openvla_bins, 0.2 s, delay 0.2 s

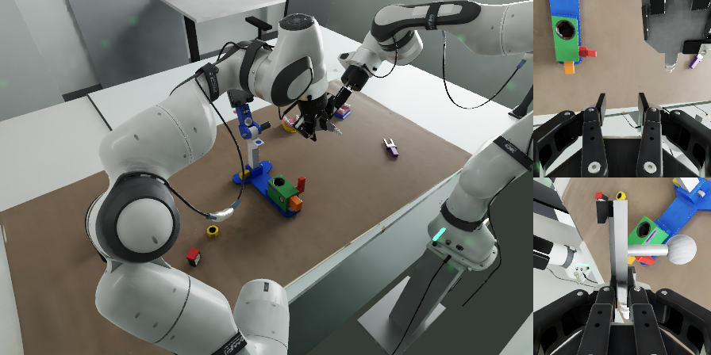R 196 -195 1026, -57 82 5, 2 -4 100, 11. L 144 -127 912, 25 51 82, 71 -67 20, 42. Camera 868, 0 -71 -70

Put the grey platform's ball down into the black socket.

122 136 119 104 140 136 0 128 128 128 128 128 128 124
